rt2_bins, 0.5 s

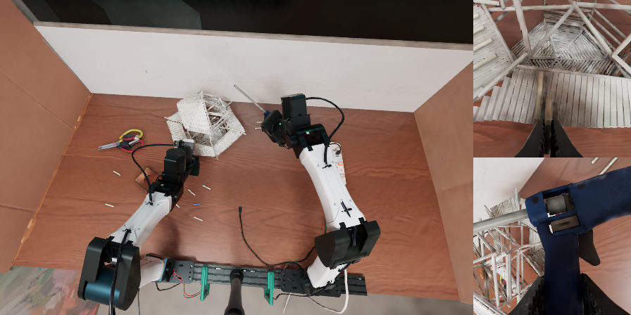R 475 -63 263, 55 40 -74, -37 -67 -64, 23. L 406 207 136, 79 -5 -61, -7 -100 0, 3. Camera 66 9 914, 40 3 -92, 7 -100 0

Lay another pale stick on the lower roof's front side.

0 128 128 128 128 128 128 255 128 128 128 127 128 128 255
